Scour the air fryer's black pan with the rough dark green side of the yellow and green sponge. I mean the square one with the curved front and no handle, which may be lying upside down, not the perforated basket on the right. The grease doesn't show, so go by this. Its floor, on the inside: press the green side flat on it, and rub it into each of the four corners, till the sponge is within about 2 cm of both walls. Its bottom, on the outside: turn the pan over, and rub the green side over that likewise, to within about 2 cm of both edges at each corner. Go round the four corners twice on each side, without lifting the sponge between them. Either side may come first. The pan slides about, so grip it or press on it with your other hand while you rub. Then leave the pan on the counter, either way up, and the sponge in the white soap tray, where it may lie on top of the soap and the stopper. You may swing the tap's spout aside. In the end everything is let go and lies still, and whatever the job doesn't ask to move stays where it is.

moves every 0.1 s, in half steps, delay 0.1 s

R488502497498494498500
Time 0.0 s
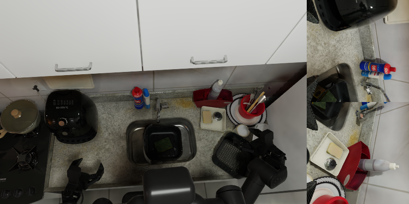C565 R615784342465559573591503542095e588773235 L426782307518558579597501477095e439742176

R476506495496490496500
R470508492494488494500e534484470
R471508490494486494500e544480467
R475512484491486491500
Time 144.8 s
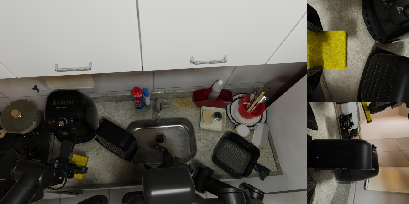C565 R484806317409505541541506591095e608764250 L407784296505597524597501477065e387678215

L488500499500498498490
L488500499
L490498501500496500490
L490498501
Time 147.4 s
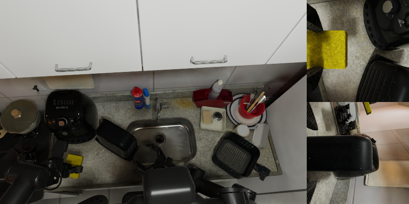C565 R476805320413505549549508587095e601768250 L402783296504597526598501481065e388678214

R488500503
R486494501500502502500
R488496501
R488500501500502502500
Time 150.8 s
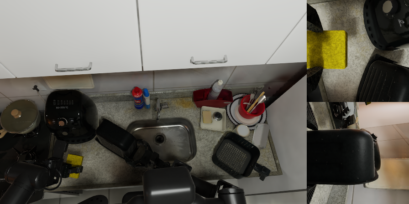C565 R460806328415505552552509585095e585773255 L402783296504597526598501481065e388678214

R492500505
R492498507e497498518
R492500507e497498518
R494500506
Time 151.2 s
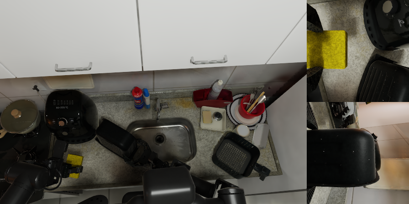C565 R458806329415505552553509585095e584773256 L402783296504597526598501481065e388678214

R494500506
R496500504
R498500504500500500484
R500500502500500500484
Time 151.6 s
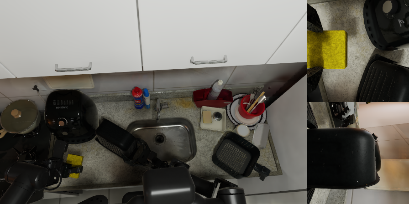C565 R457806330415505552552508585094e583773258 L402783296504597526598501481065e388678214

R500500502500500500486
R500500502500500500488
R500500502500500500488
R502500502500500500488
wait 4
R493500490498494502490
R485502481496488502490
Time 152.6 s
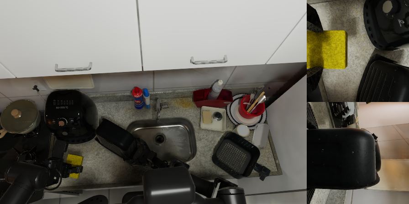C565 R457806330414505551552509585092e583773258 L402783296504597526598501481065e388678214

R482504475496484502490
R483504477496488502490
R489504477492486504490
R490502473490484505490
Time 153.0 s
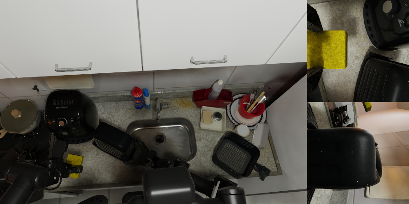C565 R454806326410505543544512589092e583773260 L402783296504597526598501481065e388678214

R493504476490484503490
R497502478486484503490e513492519
R499500478482484505490e517492521
R501502482486488503490
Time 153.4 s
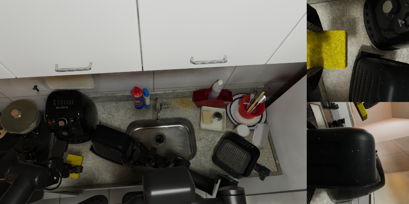C565 R453805322406504533533523592092e584772262 L402783296504597526598501481065e388678214

R501502484484488503490
R501502482480486505490
R503502488486492501490
R502504492484492501490
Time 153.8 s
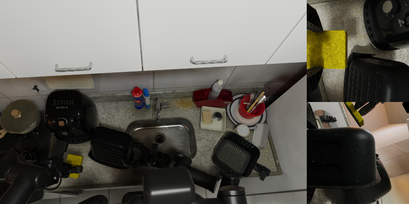C565 R453805320403504524524534591092e586771264 L402783296504597526598501481065e388678214

R503504488478490505490
R502504492486492503490
R502506492484494501490
R505506490476490503490
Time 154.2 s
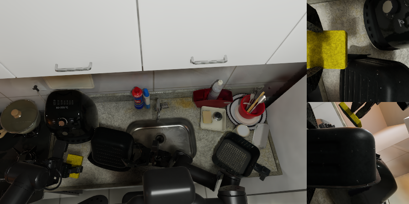C565 R453804318402504519519546587092e587770266 L402783296504597526598501481065e388678214

R505508488474488504490
R506510492474490502490
R504508496484494501490
R502508494486494501490
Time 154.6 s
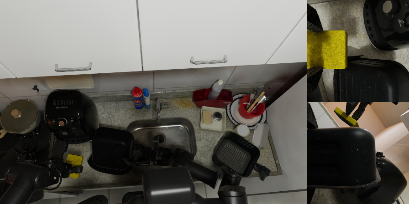C565 R454805317401504511511561579092e587770268 L402783296504597526598501481065e388678214

R504510494480494501490
R502510494482494501490
R502510494484496501490
R502512494482496501490
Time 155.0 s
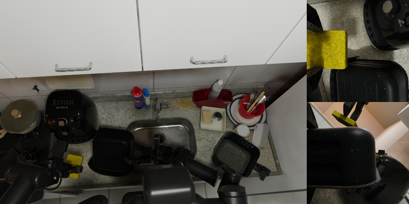C565 R455806317400503508508570571092e587769269 L402783296504597526598501481065e388678214

R502512492480494501490
R500510494488496499490
R500506498
R500504496
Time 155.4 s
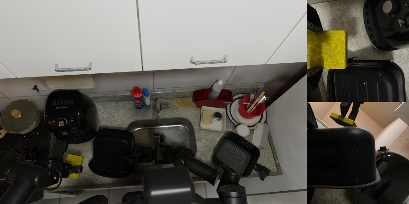C565 R455807316400503505506577564092e586769270 L402783296504597526598501481065e387678214

R500504496
R498504496
R498504496
R500504496
R500504496
R500504496
R500504498
R500504498
R502506498490498501490 L510498505496516502490
R504506500478496503490 L521498511492532504490
R502504500484498501490 L519498511496524502490
R502504508486500501490 L519498511496524502490
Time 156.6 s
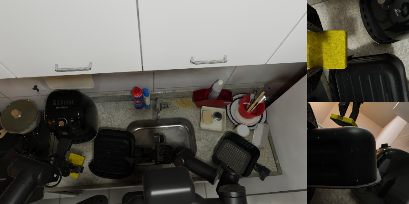C565 R456809315400503502504582557092e585769271 L403783297506597522595501469065e386680217

R503508510480498503490 L523498509492532504490
R504504508486498503490 L521500511496522502490
R503506512486500501490 L521500511496524502490
R503510512480498503490 L523500509492534504490
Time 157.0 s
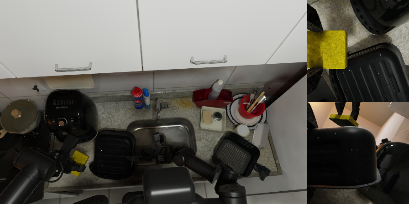C565 R456811315400503501503589546092e584769272 L406782299507598517588502453065e383683223

R501506510488498501490 L523498509494524502490
R499504510488500501490 L521502509496522502490
R501510512482500501490 L523506511496528504490e494510534
R501508510484500501490 L526506508496524502490e496506530
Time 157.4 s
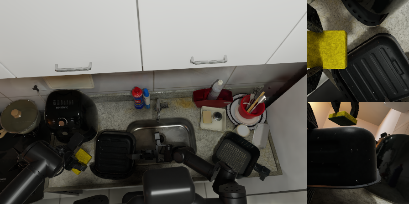C565 R457814316400502499502594535092e582769274 L410782302508599513578502437065e382686229

R501506512488500501490 L524510505496522502490
R501508510486500503490 L523512509496524502490
R501510512484502503490 L531514512496526502490
R499504510490502501490e495492518 L522510505498516502490
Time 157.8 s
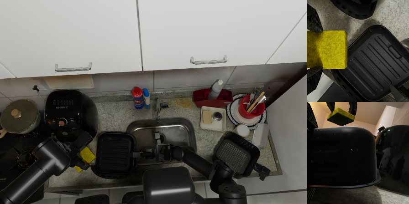C565 R458816316400502498501597524092e579768276 L414783304507599509566502425065e381689235

R499504510492500502490e493492520 L522512505498516502490
R501506510490500501490 L519512509498522504490
R501510514486502501490 L531516510496526502490e498528530
R499506510490500501490 L524514503498518500490
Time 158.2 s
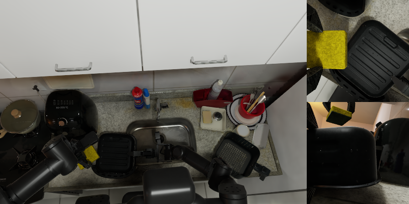C565 R458819317400501498501599515092e577767279 L417785307506600508555503417065e380695239

R499506510490500501490 L522516501496518500490
R499508512486500501490 L520514505496522504490e499550520
R499512512484500501490 L530518508496524502490
R497504512492502502490 L526516502498516500490
